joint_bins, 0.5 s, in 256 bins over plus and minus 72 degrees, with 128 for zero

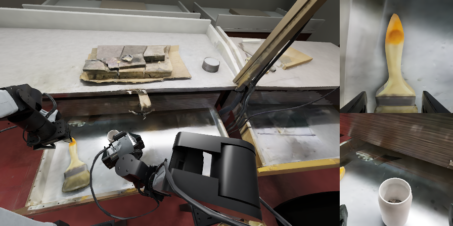R joints 62 114 33 62 34 10, 279 103 122, 86 44 -28, 46 -89 1, 97. L joints 15 107 72 -56 0 -1, 317 313 107, -2 -1 -100, 27 -96 0, 54. Camera 45 0 629, 55 -20 -81, -20 -97 10

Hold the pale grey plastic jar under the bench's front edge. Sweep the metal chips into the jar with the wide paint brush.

done
